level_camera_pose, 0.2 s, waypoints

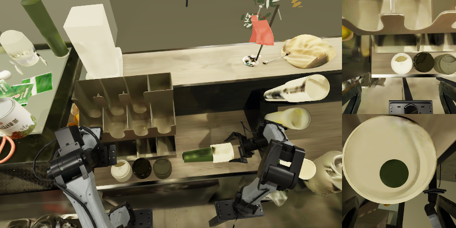R 265 855 370, -72 69 4, 10 15 -98, 98. L -275 637 266, -6 87 49, 99 2 10, 98. Camera 962, -2 82 57, 100 2 0
R566714343428569504510515402098 L431659317494587549599502510098

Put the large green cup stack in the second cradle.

R565713343425566505509518402098
